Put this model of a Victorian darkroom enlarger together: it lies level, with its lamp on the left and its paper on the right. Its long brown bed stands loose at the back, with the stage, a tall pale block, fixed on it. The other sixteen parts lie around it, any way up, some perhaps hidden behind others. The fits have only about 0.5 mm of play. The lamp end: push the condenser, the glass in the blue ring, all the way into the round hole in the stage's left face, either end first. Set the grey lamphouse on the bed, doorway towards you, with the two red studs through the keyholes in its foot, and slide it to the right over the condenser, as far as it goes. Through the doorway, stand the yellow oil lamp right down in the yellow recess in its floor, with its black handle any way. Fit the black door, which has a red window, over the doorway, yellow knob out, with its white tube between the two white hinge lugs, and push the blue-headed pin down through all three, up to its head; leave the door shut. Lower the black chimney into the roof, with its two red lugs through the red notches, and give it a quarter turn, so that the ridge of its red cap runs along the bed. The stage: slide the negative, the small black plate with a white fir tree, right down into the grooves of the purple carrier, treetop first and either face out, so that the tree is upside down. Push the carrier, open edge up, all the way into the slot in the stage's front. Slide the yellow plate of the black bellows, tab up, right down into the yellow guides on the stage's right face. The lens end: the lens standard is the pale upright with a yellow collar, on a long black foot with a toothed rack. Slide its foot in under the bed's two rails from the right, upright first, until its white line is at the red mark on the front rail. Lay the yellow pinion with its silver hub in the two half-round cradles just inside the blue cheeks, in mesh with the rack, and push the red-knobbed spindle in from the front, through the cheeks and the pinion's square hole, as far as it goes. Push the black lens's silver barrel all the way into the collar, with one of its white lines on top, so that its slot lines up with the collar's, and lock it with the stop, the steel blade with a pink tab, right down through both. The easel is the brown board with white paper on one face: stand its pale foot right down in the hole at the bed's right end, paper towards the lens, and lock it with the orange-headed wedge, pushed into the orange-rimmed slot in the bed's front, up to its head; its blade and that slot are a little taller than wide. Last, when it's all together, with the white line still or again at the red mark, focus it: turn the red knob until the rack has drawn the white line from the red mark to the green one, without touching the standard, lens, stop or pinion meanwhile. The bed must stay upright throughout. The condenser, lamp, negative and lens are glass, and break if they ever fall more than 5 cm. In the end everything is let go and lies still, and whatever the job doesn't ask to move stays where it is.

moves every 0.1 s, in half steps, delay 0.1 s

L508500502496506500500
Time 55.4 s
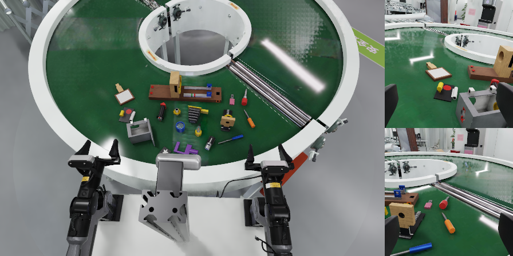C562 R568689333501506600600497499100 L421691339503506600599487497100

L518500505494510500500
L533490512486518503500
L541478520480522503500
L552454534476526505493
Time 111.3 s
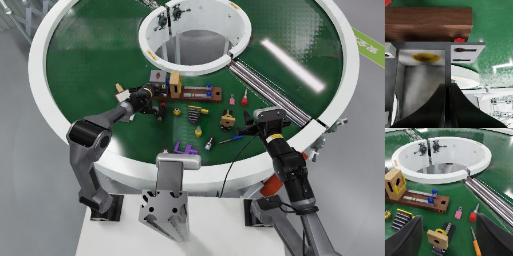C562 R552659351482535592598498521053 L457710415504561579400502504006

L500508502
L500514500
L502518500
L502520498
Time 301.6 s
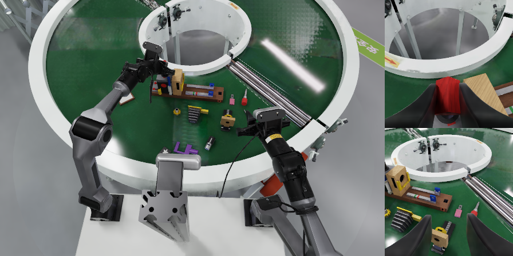C562 R552660351482536591598498520035 L472685427534559574591500459024

L504498500500544498490
L506498498500546498490
L506496498500546496490
L506496498498546496490
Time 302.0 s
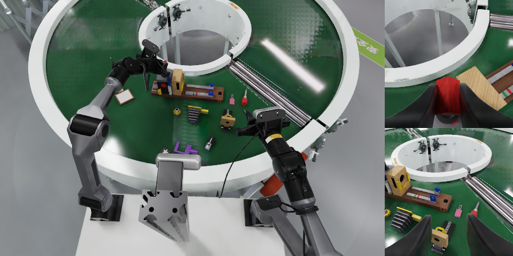C562 R552660351482536591598498520035 L473685427550559563578501437024

L506494496498546494490
L506494496498544494490
L506494496500538492490
L506492496500532492490
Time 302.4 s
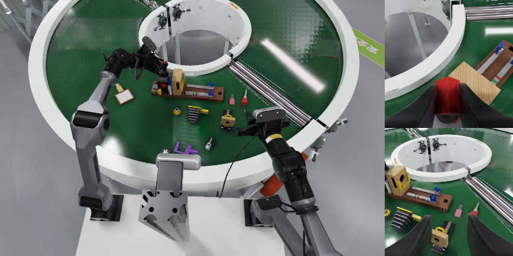C562 R552660351482536591598498520035 L473685427563561549561501421024

L504494494500520492490
L504492496500512490490
L504492496500508490490
L504492496500506490490
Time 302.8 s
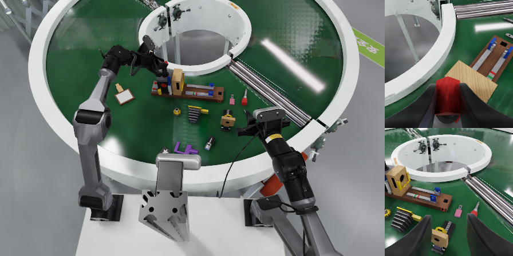C562 R552660351482536591598498520035 L473685427566561544554501416024

L504492496500506490490
L502492496500506490490
L504492496500504490490
L504492498498502492490
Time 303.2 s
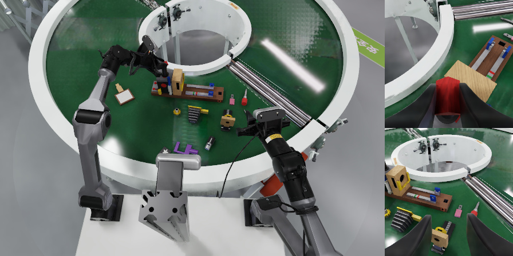C562 R552660351482536591598498520035 L473685427568560542552501415024

L506494498498500494490
L506494498
L506494498
L506494498
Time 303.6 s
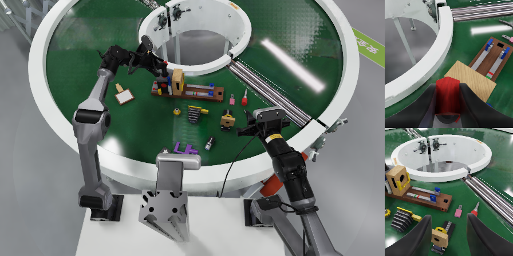C562 R552660351482536591598498520035 L473685427569559542552499415024

L506494498
L504494500
L502496500502500498490
L502496500502500500533
L502496500502500500533
L502496500502500500525
L504496498500500500506
L504498496
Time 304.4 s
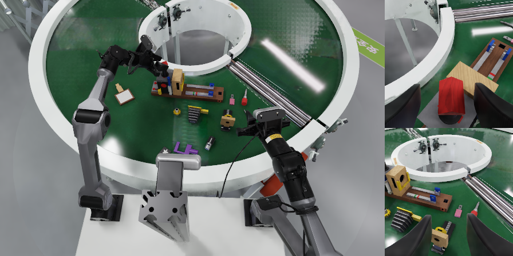C562 R552660351482536591598498520035 L472685428569558543553500415054

L504498498
L502498498
L502498498500494500500
L504498498500488498500
L504498498502478498500
L504496498502472496500
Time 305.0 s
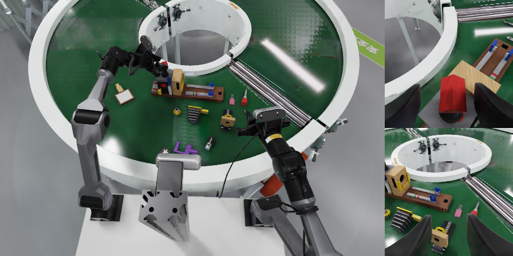C562 R552660351482536591598498520035 L472686428567558546556500417054

L504494500502464496500
L500494502502458496500
L500494504504454496500
L498496504506454498500
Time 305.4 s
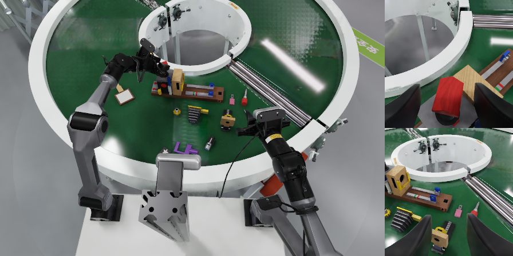C562 R552660351482536591598498520035 L473686427558556559572498431054

L496496506508454498500
L494494506508454500500
L494492508508460500500
L494488508510464502500
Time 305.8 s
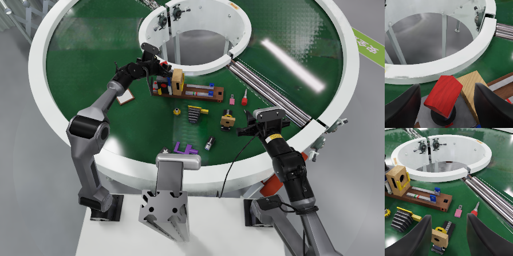C562 R552660351482536591598498520035 L473687427543556571587496451054

L494486510512470503500
L496482510514474503500
L498480510516476505500
L500480510516478505500
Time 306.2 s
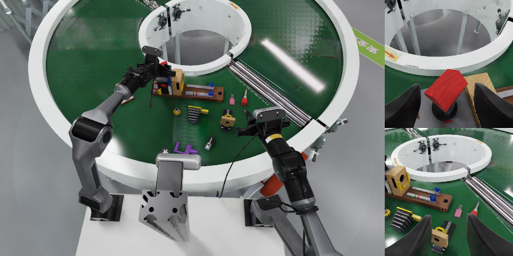C562 R552660351482536591598498520035 L472688427528557577595494470055

L503478512516474505500
L504480510514472507500
L502484510514466507500
L501484512515462511500
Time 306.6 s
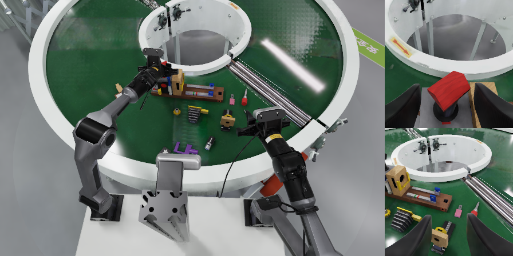C562 R552660351482536591598498520036 L471687426513555583599493488055

L497484514515460511500
L491482514515458513500
L487478515515458515500
L483476515515456517500
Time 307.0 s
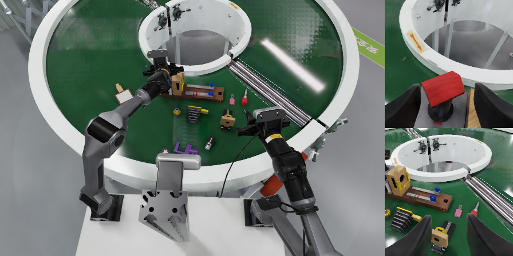C562 R552660351482536591598498520036 L472688427494554584599491512055

L481474513515460521500
L479470511515462521500
L477466511515470523500
L475462511515476523500
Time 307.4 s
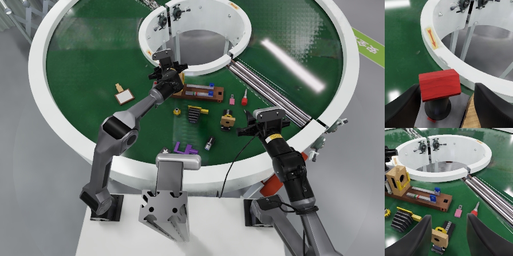C562 R552660351482536591598498520036 L473689427477554581594491533055

L475462511515486523500
L475460511515492521500
L476460509515494521500
L479460511515496521500
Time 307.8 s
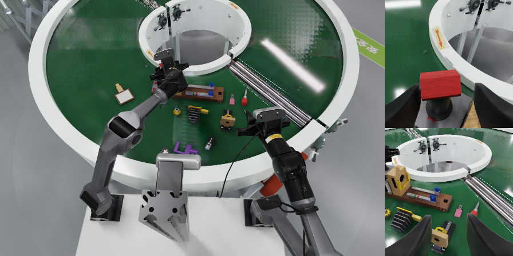C562 R552660351482536591598498520036 L473689427471554579592492538055

L479462511515496521500
L480464511515498521500
L484466511515498519460
L488472509513500515460
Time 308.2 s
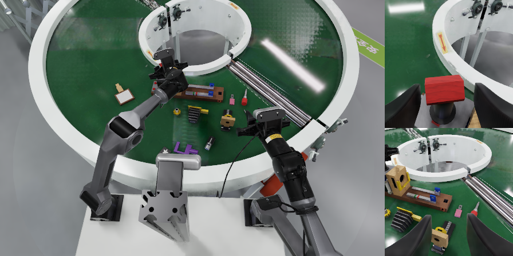C562 R552660351482536591598498520036 L471688427468551580592495540047

L490478506509500512460
L492482506506500508466
L492484506504502508467
L492484504504502508467
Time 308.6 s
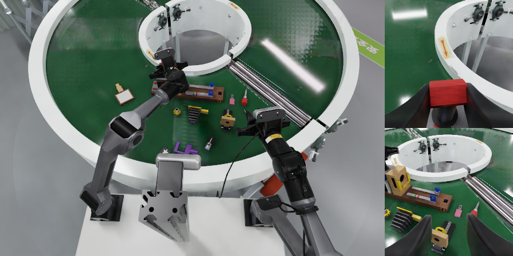C562 R552660351482536591598498520036 L471687427466548581591496541034

L494484504504502506490
L496486504502502506490
L496486504
L496488502
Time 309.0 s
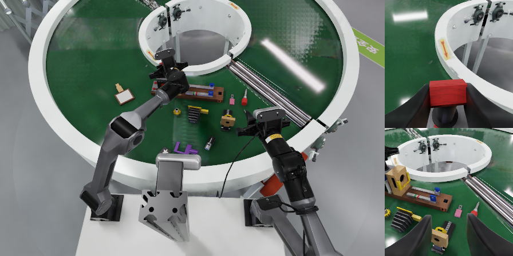C562 R552660351482536591598498520036 L471687427466547581591497541034

L498488502
L496488502
L496490502
L498490502
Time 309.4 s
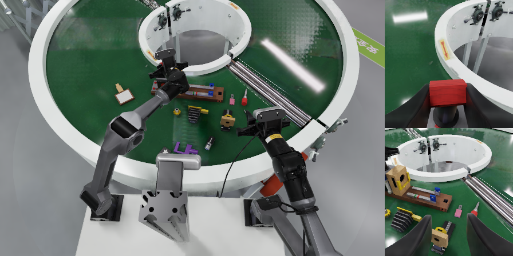C562 R552660351482536591598498520036 L471687428466547581592498540033

L498490502
L498490502
L498492500
L498492500
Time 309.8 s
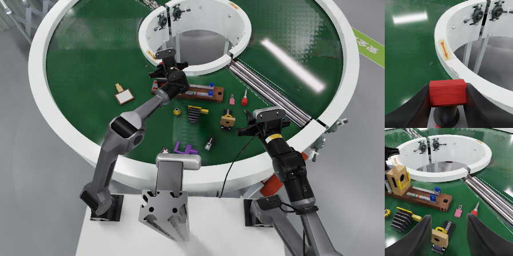C562 R552660351482536591598498520036 L471687428466547581592499539033

L498492500
L498492500
L498492500
L498494500
L498494500
L498494500
L500494500
L500494500
L500496498
L500496498
hold
L502496498
L500496498
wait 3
L504504500500504498490
L506510500498508498490
L506514502498510496490
L508514502498518498490
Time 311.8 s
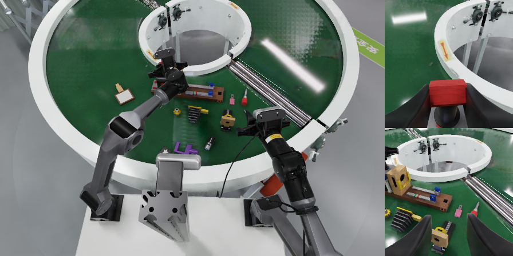C562 R552660351482536591598498520036 L471687428467547582592499538033

L508512502498526500490
L508514502498536500490
L508514502498542500490
L510514502498546500490
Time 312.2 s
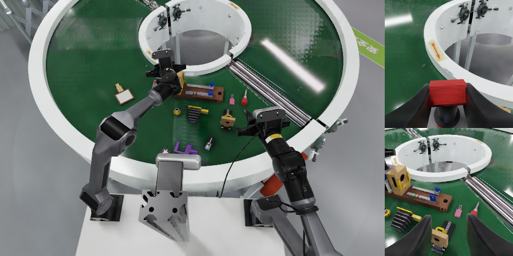C562 R552660351482536591598498520036 L471687428479547586597499525033

L510516502496546498490
L510516502496546498490
L510514502496546498490
L512512499498544496490
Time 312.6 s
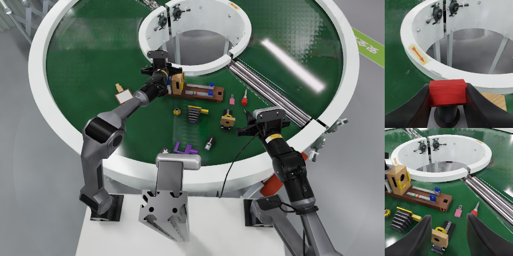C562 R552660351482536591598498520036 L471687428500547588600500500033

L512512499498540496490
L512510501498532494490
L514508501498524492490
L514510503498516492490
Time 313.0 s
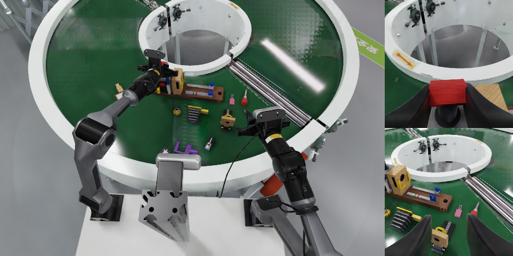C562 R552660351482536591598498520036 L471687428516548586598502481033

L514510503498510490490
L514510503497506488490
L514510505499504486490
L514510505499504486490
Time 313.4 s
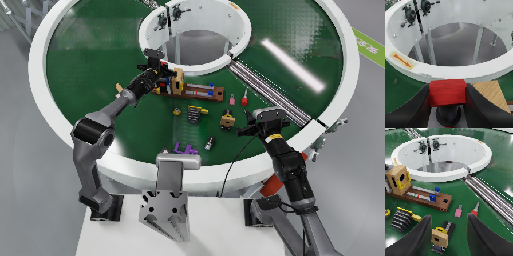C562 R552660351482536591598498520036 L471687428519548585597503477032

L514510503497504486490
L514510503497504488490
L514508501497502488490
L514508501497500488490
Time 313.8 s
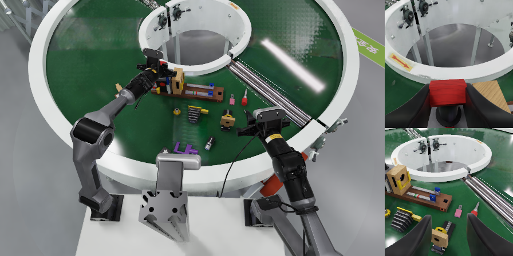C562 R552660351482536591598498520036 L471687428521548585597502475032

L514508499498500490490
L512508499498500490490
L510508500498498492490
L508508498498498494490
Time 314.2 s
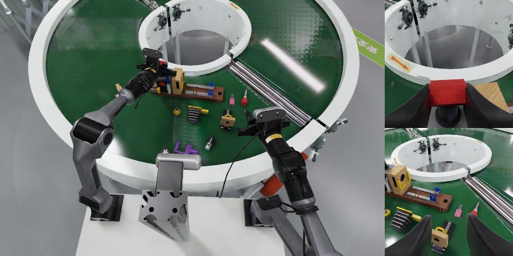C562 R552660351482536591598498520036 L471687429522547586597500475032

L508506498
L508506498
L506506498
L504506498
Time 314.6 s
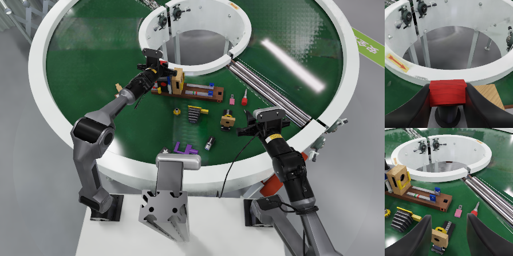C562 R552660351482536591598498520036 L471687429522547586597498476032

L500506498
L500506498
L500504498
L500504498
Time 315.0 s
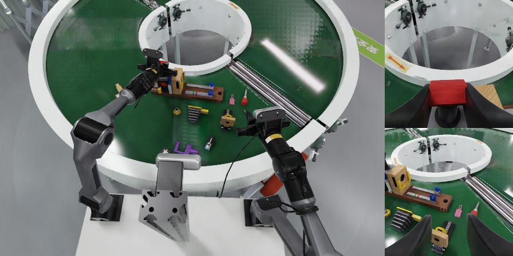C562 R552660351482536591598498520036 L472687429522546586597498476032

L500504498
L500504498
L500504498
L500504498
L500504498
L500504498
hold
L500504500498496500490
L500504500498494500490
L500504500498490500490
L500504502500486500490
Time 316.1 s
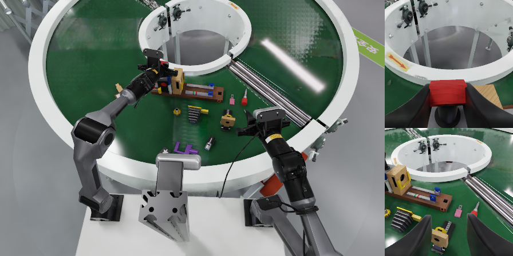C562 R552660351482536591598498520036 L472687428521547586597498478032

L500504502500490500490
L500504502500494500490
L500504502500498500520
L500504502500498500520
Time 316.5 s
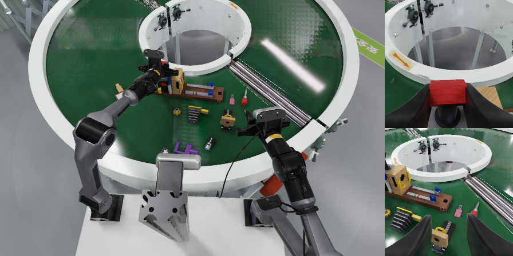C562 R552660351482536591598498520036 L472687428517546587598498482033

L500504502500498502516
L488504505
L482506507
L484508505
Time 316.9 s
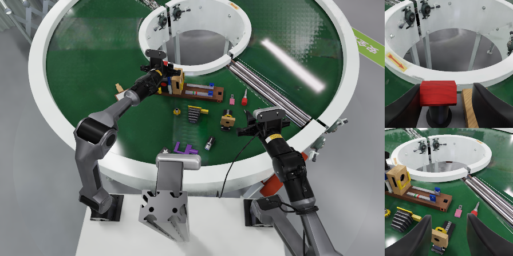C562 R552660351482536591598498520036 L474686428518545587598496481051

L486508505
L488506503
L490504502
L494500500
